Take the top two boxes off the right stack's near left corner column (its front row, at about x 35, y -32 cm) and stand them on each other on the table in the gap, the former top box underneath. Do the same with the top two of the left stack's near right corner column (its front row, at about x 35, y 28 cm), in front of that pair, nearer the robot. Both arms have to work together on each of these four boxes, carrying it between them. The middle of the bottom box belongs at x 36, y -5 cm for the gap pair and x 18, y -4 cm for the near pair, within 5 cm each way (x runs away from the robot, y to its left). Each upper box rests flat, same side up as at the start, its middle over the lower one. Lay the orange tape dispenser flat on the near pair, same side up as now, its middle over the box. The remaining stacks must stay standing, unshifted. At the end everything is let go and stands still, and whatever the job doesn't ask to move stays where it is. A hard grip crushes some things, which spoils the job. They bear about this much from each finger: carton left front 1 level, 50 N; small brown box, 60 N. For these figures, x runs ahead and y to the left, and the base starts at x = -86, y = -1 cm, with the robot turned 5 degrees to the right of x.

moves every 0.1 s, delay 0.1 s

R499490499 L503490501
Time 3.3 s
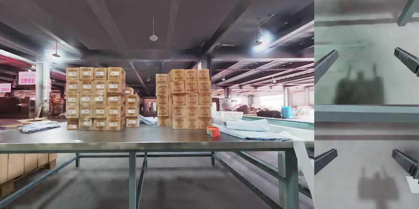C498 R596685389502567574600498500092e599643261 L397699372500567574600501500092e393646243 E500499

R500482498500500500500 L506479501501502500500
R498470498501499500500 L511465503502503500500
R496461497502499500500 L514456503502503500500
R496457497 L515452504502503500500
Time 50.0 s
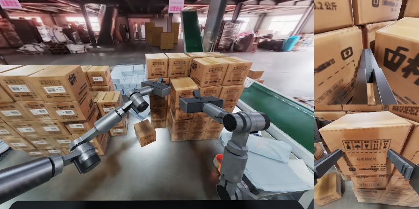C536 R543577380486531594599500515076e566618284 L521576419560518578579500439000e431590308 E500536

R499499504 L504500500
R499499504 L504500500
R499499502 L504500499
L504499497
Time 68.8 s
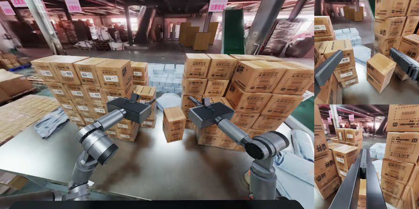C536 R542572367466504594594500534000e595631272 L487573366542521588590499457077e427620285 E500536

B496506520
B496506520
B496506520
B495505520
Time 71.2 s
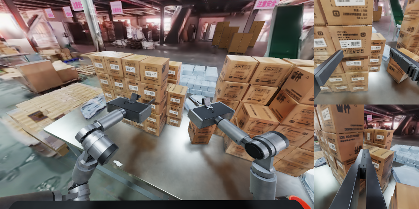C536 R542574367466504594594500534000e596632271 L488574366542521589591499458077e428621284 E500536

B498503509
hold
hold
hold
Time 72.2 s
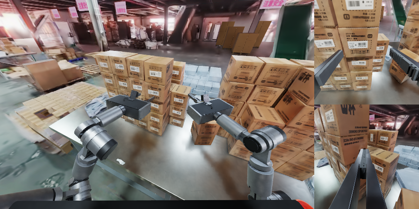C536 R542569372466505594594500534000e595627277 L488569368542521588590499457077e429616288 E500536

R499467540 L500467517e515474519
R499467540500499500500 L501467516
R499467539 L500467516501501500500
R499467538 L501468516
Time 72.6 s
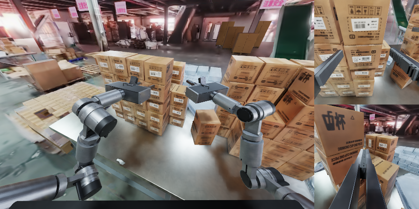C536 R542556389465506594594500535000e592615293 L488556376542521588590499457077e434606296 E500536

R500474529 L501475512
R500481520e487482513 L500481508
R499490510e488491505 L500491504
R498498502 L500497501
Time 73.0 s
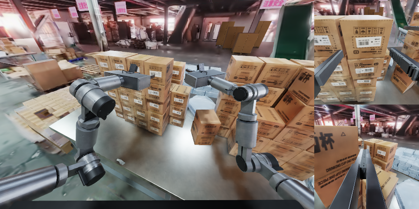C536 R542547401465505594594500535000e589606301 L488547380543520588590499456077e435598301 E500536

hold
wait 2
R498501505 L502501502
R496502511 L504502505
R495502512 L504502506
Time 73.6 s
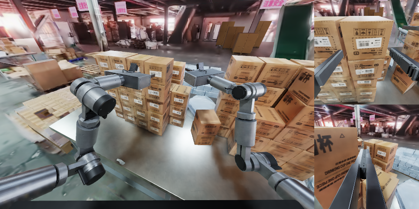C536 R542547403465505594594500535000e587605301 L488547381543521588590500456077e435597301 E500536

R495501512 L503502506
R495501512499499500500e487497500 L504501506
R495502512e485497500 L504501506
R494502511 L504501505
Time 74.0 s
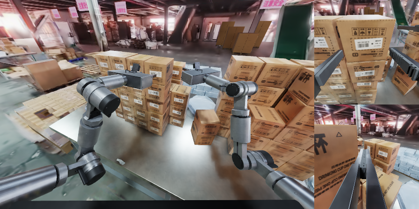C536 R539548408464506593593500536000e584603302 L490548384543521588590500456077e435597301 E500536

R494501511 L504502505
R494501512 L504502506
R495502512 L504502506500499500500
R495501512 L503501506
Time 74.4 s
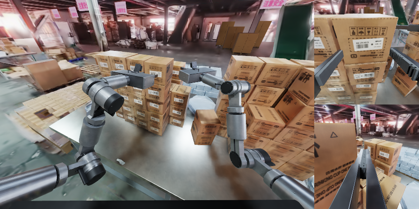C536 R537549413464506593593501536000e582602303 L492549386543521588590500456077e436597301 E500536

R495501512e489496500 L503501506
R495501512501499500500e487496499 L504502506
R494502511 L504502506
R494502511 L504501506
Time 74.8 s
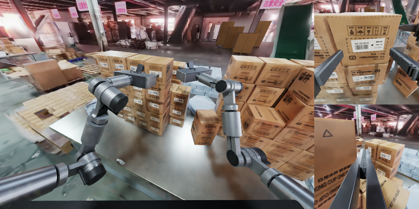C536 R534550418464505593593500536000e578600303 L493550389542521588590500457077e436597301 E500536

R495501512 L504501506
R495501512 L504501506
R495501511 L503501505500499500500
R497501507e491495500 L502501503
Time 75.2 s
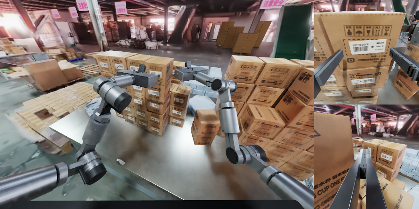C536 R533550423464505593593501536000e578598304 L495551391542521588590500457077e436596301 E500536

R497500506e490496500 L502501503
R496501507 L503501504
R497502507 L502500504
R495500506 L502500504
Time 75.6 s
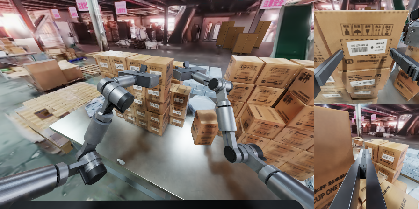C536 R531551427464505593593500537000e575596305 L496551393542521588590500457077e437596301 E500536

R495500505 L502500504
R495499504500499500500 L502500504
R496500504e491495499 L502500504e496496504
R498500502e489497498 L501499502e496497504
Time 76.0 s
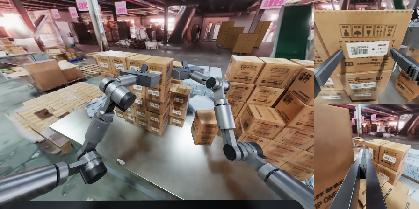C536 R529551429463505593593500537000e574594305 L497551395542521589591500458077e437595302 E500536

R496500501 L501499502
R495500501 L502500503
R496499501 L502500504
R496499501 L502499504
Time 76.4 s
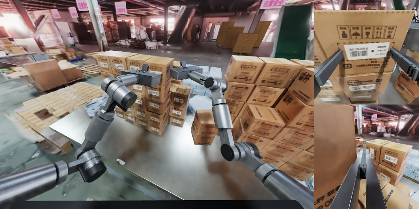C536 R527551429463505593593500537000e571593305 L498552396541521589591500458077e436595302 E500536

R496500501 L502499503
R496500500
R497500498
R496499498e490499497 L501500500
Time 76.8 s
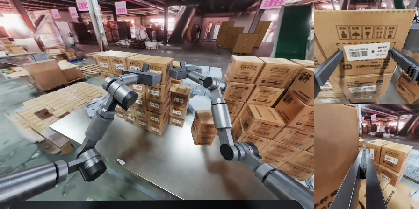C536 R527551430463505593593500537000e570593305 L498551397541521589591500458077e436594303 E500536

R495499498e489498496
R494500497 L502500500
R495500498 L502499500
R496500498
